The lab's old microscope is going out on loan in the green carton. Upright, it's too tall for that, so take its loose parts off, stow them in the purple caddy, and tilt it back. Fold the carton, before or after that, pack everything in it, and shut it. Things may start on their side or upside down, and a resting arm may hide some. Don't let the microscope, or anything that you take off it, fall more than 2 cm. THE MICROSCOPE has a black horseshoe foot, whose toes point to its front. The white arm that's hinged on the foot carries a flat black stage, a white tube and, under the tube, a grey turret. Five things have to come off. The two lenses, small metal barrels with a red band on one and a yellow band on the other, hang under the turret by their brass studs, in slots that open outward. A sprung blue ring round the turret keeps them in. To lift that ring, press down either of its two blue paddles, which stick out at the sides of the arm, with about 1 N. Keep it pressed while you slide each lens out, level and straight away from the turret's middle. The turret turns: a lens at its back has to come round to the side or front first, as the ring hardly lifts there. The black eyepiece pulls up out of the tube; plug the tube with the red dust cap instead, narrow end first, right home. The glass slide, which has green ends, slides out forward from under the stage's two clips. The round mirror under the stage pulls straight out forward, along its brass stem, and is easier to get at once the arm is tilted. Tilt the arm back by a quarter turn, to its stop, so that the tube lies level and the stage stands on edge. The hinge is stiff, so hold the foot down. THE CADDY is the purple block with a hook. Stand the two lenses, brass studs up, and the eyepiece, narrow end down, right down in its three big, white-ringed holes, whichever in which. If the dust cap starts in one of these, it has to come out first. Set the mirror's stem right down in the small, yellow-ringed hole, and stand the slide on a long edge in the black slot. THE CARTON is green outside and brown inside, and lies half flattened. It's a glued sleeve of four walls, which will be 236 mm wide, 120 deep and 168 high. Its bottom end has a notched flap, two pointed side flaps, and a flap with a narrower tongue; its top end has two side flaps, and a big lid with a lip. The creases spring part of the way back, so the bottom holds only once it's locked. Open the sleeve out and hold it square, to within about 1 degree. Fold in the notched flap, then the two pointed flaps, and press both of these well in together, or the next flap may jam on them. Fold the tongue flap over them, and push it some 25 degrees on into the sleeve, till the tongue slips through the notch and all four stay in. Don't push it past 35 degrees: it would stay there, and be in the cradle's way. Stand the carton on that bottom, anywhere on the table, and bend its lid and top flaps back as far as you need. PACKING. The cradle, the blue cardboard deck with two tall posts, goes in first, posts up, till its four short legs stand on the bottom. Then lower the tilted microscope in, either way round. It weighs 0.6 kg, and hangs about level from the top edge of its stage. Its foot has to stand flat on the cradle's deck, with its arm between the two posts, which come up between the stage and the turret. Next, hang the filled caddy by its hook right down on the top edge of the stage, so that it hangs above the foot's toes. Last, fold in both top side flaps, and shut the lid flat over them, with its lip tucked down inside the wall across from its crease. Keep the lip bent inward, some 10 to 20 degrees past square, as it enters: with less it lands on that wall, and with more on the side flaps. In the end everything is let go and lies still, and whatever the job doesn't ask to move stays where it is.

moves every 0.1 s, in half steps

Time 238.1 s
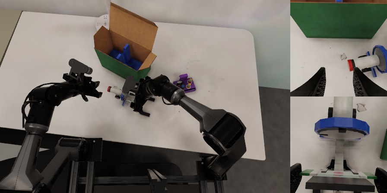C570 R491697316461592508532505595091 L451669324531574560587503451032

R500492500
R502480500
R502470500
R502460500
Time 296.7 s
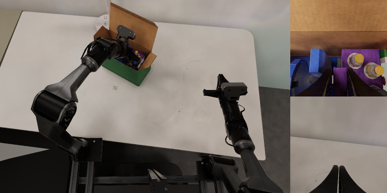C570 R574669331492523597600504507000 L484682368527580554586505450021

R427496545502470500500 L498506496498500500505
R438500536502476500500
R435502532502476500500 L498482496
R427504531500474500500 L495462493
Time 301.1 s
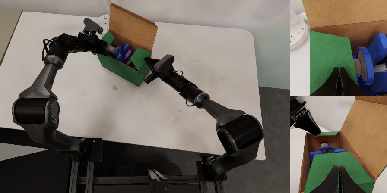C570 R501670349427517567568504573000 L456675374542568560580504440000

R502502496 L493478479496506498500
R502502496 L494478483
R502502496 L494476485
R502502496 L494472485
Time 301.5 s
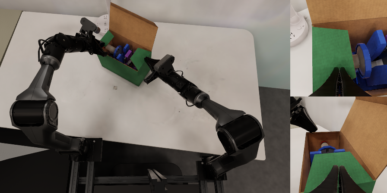C570 R501670349427517567568504573000 L454673373543569559580502440000

R502502496 L494472487
R502502496 L494472487
L494474487
L495474489
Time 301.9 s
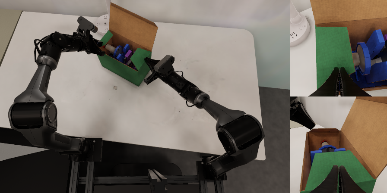C570 R501671348427517566568504573000 L452671372543569559580502440000

L499478490
L501484492
L503486492
L503486492
L505486491
L505486491
L505486491
L505486493
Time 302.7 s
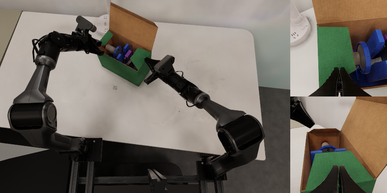C570 R501670348427517566568504573000 L452670371543569559580502440000

L505488493
L503490494
L503492494
L504492496
L504492496
L504492496
L502492496
L504492496
L504492496
L502492496
L502492496
L504492496
L504492496
L502492496
L504492496
L504492496
L502492496
R513494527499500506500 L505484473497494494524
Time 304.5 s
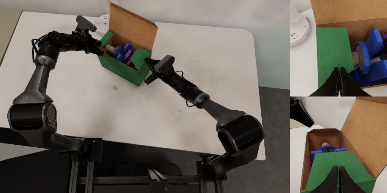C570 R502670349427517566568504573000 L452669371543569559579502439003

R526490551499500512500 L508476453493488489524
R535486572498502516500 L511472436490482483516
R541492576496500517500 L510478432485478480500
R545498575496500517500 L512486432484478480500
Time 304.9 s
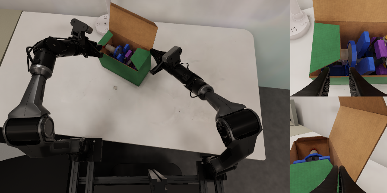C570 R508668359427511567568511572000 L452663363542567561586493449023

R549500573496500517500 L514490434484480480500
R541502576494498515500 L519490439483478478500
R534504581494498515500 L519490443481474476500
R519506562493498511500 L517494458484480480500
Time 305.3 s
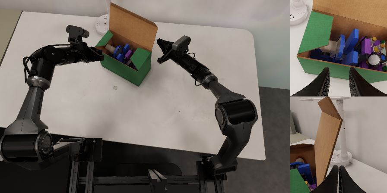C570 R515668372426506567567518572000 L454660354541567562591479463023

R481504545497498506500 L520494465482478480500
R446498537 L523494469479476476500
R445488511489500507500 L527492473477470473500
R452482486476502515500 L527492475477468473500
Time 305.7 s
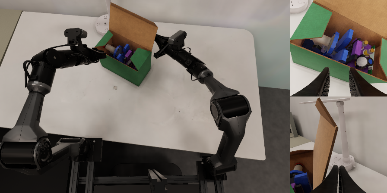C570 R509666375425506566565523573000 L458658351540567562591464480023

R469478474464504522500 L525492477477468473500
R477470473461504527500 L524490479479468472500
R476472467461504529500 L522488479479468472500
R469476459461502529500 L522486479479466472500
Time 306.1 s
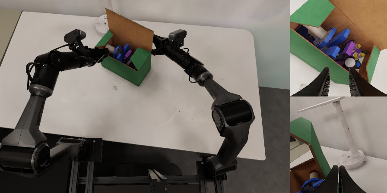C570 R507662372426508567563544564000 L461656349538569562587451501023

R462484452461502527500 L520484480479466472500
R460488448461502527500 L520482482481466474500
R457498445461502527500 L518480482483466474500
R455506443461504529500 L518480482483466474500
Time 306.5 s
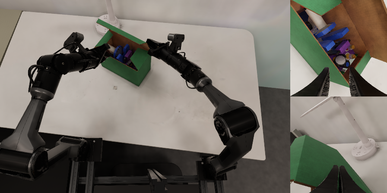C570 R502659364426512567555567549000 L464654347535570562574439527023

R457516443459504529500 L516482482481466474500
R457522445459504529500 L516480482481466474500
R477522444463504525500 L514480482483466474500
R495520442466506522500 L512480480483466474500
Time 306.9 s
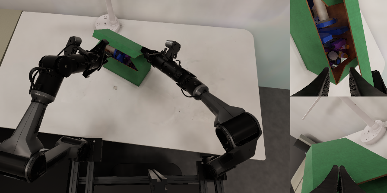C570 R497660356426514566545582534000 L466652346533571562559433545023

R521506443476500517532 L512482480485466474500
R536498447484496514532 L512482482485470476500
R532494460491494509521 L508486485488478483500
R507490471494486517500 L503490492493488491500
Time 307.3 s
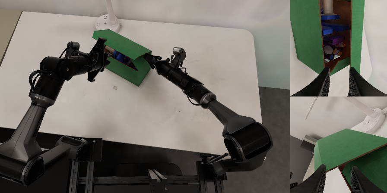C570 R502659347424513564536590524031 L467649344532572562538431561023

R483490476493480525500 L501494494
R480492482494484521500 L502494496
R478502484490484519500 L502494496
R478508486488484518500 L502494496
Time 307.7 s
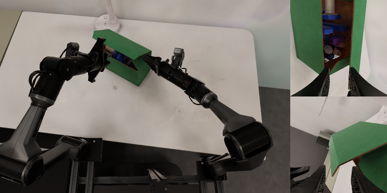C570 R500655344418505557523594525031 L467649344531572561536431563023

R478510486488484518500 L502494496
R485510492491488511500 L502494496
R487508493493488511500 L502494496
R489508493491488511500 L502496496
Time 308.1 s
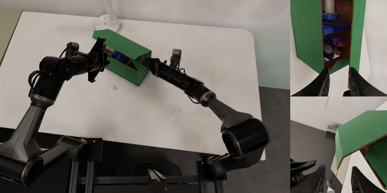C570 R498656341413500549512597520031 L468649343531572561537431563023

R487506491491488513500 L502496498
R487504489489488513500
R489504493493490509500
R492506497495494505500
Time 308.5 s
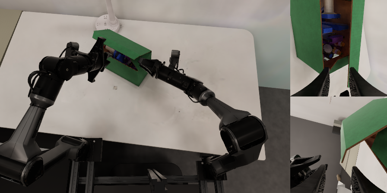C570 R496655339410496544504599516031 L468648343532572561537431562023

R496508502
R497506506
R497506506
R499508506
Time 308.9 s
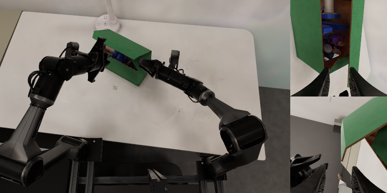C570 R496655339410496543503599515031 L468648343532572561537431562023

R499506506
R499506506
R499506506
R497506506
R497506506
R498504504
R498502504
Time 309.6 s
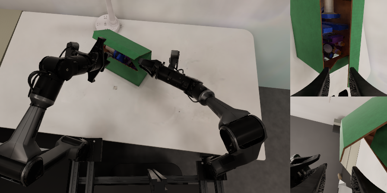C570 R496656339410496543503599515031 L468648343532572561537431562023

R498502504
R498502504
R498502504
R498502504
R498502504
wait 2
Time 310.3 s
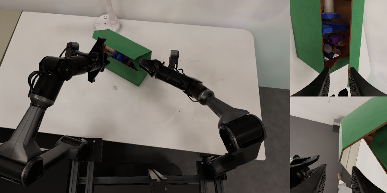C570 R496656339410497543503599515031 L468648343532572561537431562023

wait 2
R487498508
R478498515
R474500515500502500500
R476504515
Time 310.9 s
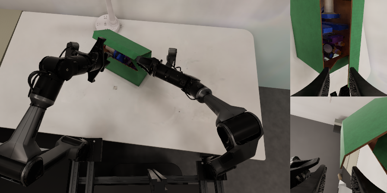C570 R493656341410496543503599516031 L468648343532572561537431562023

R480506515
R482504514
R484504514496504500500
R487502510
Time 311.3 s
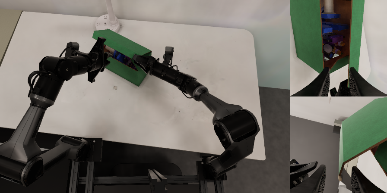C570 R491656343410496543503599516031 L468648343532572561537431562023

R487504510
R487502510
R489502507
R493504505
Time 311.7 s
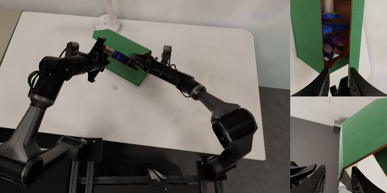C570 R489656344410496544503599516031 L468648343532572561537431562023

R496504502496504498469
R498504502496504498469
R498502502498502500484
hold
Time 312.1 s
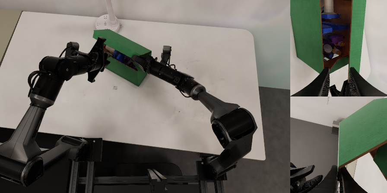C570 R489657345411497545504599515002 L468648343532572561537431562023

hold
hold
R496498498
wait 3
R498504500511502493498
R498512498524502485498
R498518498536502478498
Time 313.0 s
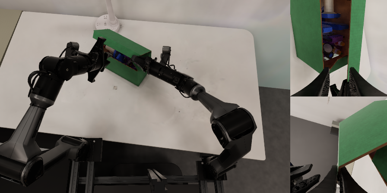C570 R489658345411497545508597522002 L468648343532572561537431562023

R498520498539502475498
R500522498539502475498
R500524498539502475498
R500526498539502475498
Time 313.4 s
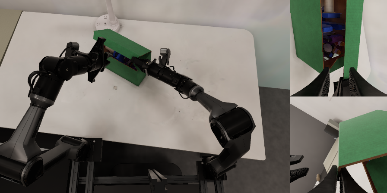C570 R488661344411499545521588542002 L468648343532572561537431562023

R500526498539502475498
R500526498539502475498
R502524500539502475498
R502524502539502475498
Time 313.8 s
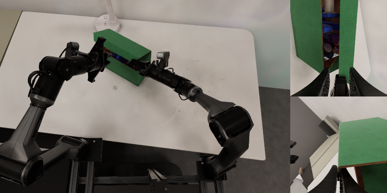C570 R488665344411501545532573560002 L468648343532572561537431562023

R502524502539502475498
R502522502539500475498
R504522502539502475498
R504522502539502475498
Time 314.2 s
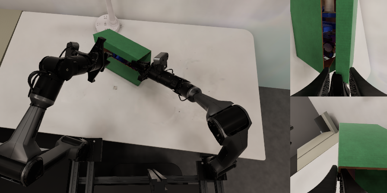C570 R488668344411504546540554574002 L468648343532572561537431562023

R504520502541500473498
R504520504541500473498 L510518515
R504518504541502475498 L518536532500502500500
R504520502537502475498 L523546544
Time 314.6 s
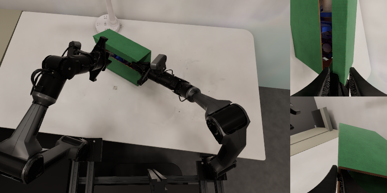C570 R488671344412505547546530583002 L469650345532572561538431561023

R504518502534500478498 L521550544
R504514502526500483498 L520544536
R504510502519500488498 L515530522
R504510500509500493498 L512526519
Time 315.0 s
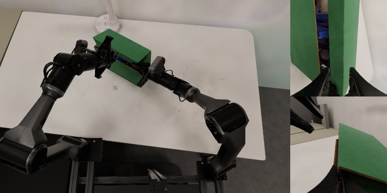C570 R488673345412506548548515586002 L472656351531573561539431561023

R504508500505500495498 L512524517
R502506500 L510524517
R502506500 L510524517500500498500
R502506500 L510522515
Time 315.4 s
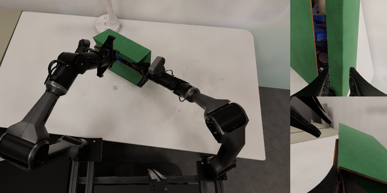C570 R488673345412506548548514587002 L473659353531572561540431561023

R504506500 L510522513
R504506500 L510522513
R502506500 L509520511
R502506500 L507516507
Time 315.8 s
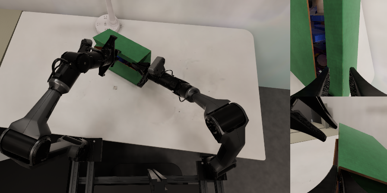C570 R488673345412506548548514587002 L474660355531572561540431561023

R504506500 L504512504
R502506498 L504510502
R502506500 L504510500
R502506500 L502510500
R502506500 L502510502
R502506498 L502508502
R504506500 L502508502
R502504500 L502508502
R502504500 L502508502
R502504500 L502508502
R502504500 L502508502
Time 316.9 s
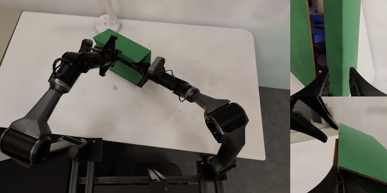C570 R488673345412506548548513587002 L474661355532572561540431561023

R502506500 L502508502
R502504498 L500506500
R502504500
R502504500
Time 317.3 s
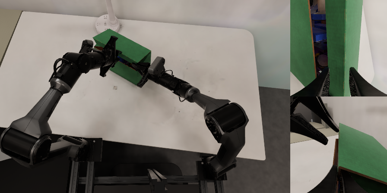C570 R488674345412506548548513587002 L475662355532572561539431561023

R502504500
R502504500
R502504500
R502504500
R502504500
R502504500
R502504500
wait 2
L503508508
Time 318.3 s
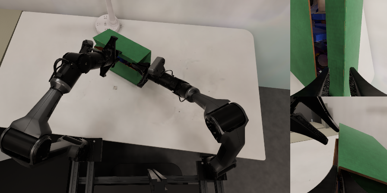C570 R488674345412506548548512587002 L475662355532572561539431561023

L506518515
L507522521
L507524521500500502500
L506518517
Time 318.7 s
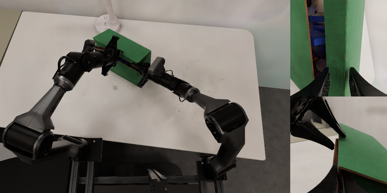C570 R488674345412506548548512587002 L476665358532572561539431561023

L508510515
L507506509
L505502505
R502500500498500500514 L504500502
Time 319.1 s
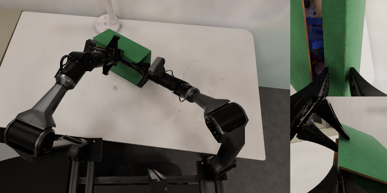C570 R488674345412506548548513587002 L476666359532572561539431561023

R502500500498500500509
R500500500498500500505
R496494498
R494490497
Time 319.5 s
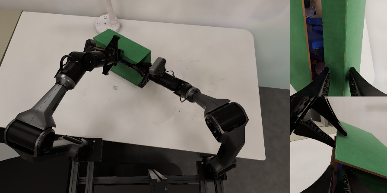C570 R489675345413507548549513586011 L476666359532572561539431561023

R494490497
R494490497
R503486492
R514484486
R522480481
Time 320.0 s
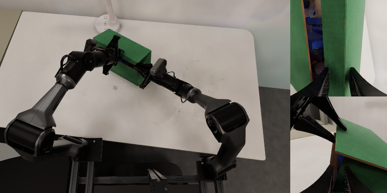C570 R491677344413509548549514586011 L476666359531572561539431561023

R524470479
R523466477505498505500 L500508500
R523464475505498505500 L500516500
R512468480505498505500 L498522498
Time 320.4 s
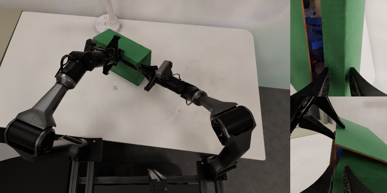C570 R496676341413510549549514586011 L476666359531572562539431561023

R503470488506498503500 L498528498
R495472493506498503500 L498532496
R493474495504498504500 L498534496
R493474495504498504500 L496534496
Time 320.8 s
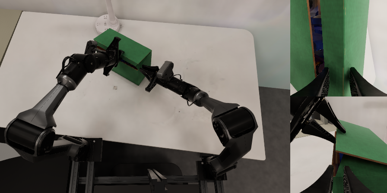C570 R497675341413509549549514586011 L476669359532571562539430560024

R493474495504498504500 L496534496
R493474495504498504500 L496530496
R493476495504498504500 L496532496
R494476497504498504500 L496534496
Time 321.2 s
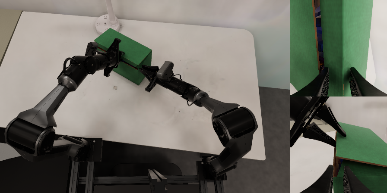C570 R497675341413509548549514586011 L476671359532571563539430559024

R494476497504498504500 L496532496
R494476497504498504500 L496526496
R494474497504498504500 L496520496
R494474497504498504500 L496518496
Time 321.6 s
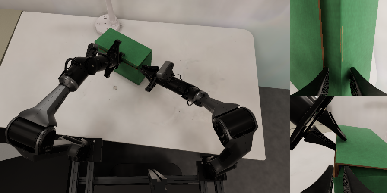C570 R497675341413509548549514586011 L476672359532571562539430560024

R494478497504498504500 L496518496
R494480497 L496514496
R494480499 L496514496
R494480499 L496514496
R496480498 L496514496
R494480497 L496514496
R494478499 L496514496
R494480499 L496514496
R494480499 L496514496
R494478499 L496514496
R494478497 L496514496
R494480499 L496514496
R494478499 L496514496
R494480499 L496514496
R494480499 L496514496
R494480499 L496514496
R494480499 L496514496
R496480498 L496514496
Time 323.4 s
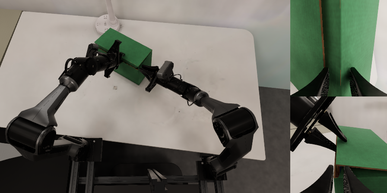C570 R497675341413509548549514586011 L476673359532571562539430560024

R496480496 L496514496
R496484496 L496514496
R496488498 L496514496
R496490498 L496514496
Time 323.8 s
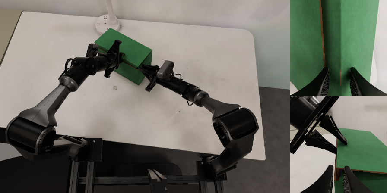C570 R497674341413508548549513586011 L476673359532571562539430560024

R496490498 L496514496
R520484484 L495516495491500505507
R547476470 L495518493485500508507
R553480470 L495520493483500508500
R562486483500510498540 L493524489481500510505
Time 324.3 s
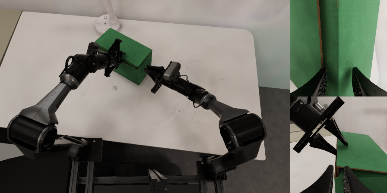C570 R502670338412507548548513587011 L477672360531573561540432562030

R572488495500520496540 L490524487479500513500
R571490504500522496533 L490526485479500513500
R576496515499528494513 L488530483476500515500
R583498522499534494500 L488530481476500515500
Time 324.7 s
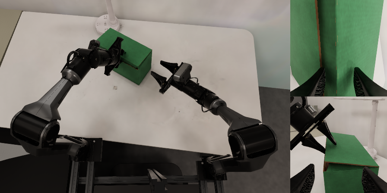C570 R512667337417507556556511582058 L477672360528578556542437565034

R577502521499532494500 L485530480475500513500
R581502519497534492500 L485532480476500515500
R586502516497536492500 L483534478474500515500
R578504515497532492500 L483534478476498515500
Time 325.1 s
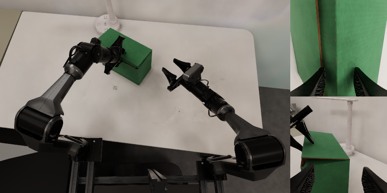C570 R526665340430509571571509570058 L477673361524583550545445570034

R582506510497534492500 L483544478479498513500
R589508506495536493500 L483554478483498510500
R581508503495532495500 L484558480485500508500
R585510500495532495500 L483568478485500508500
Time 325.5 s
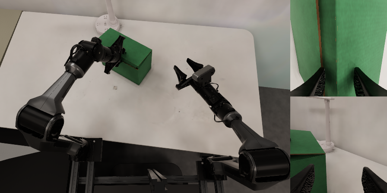C570 R538664340443511582582507556058 L477673361523584549546446570034

R588512496493534495500 L483578478485500508500
R582512494493532495500 L483582478483500508500
R583514488493534495500 L483580478481500510500
R587516484491536495500 L484574480481500510500
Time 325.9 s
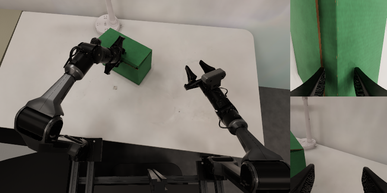C570 R550664339458513590591506542058 L477673361524583551545444569034

R580518482491532495500 L483572478481500508500
R582520478491532495500 L483574478481500508500
R585522472491534495500 L483574478481500508500
R577522473492532497500 L484572480481500510500
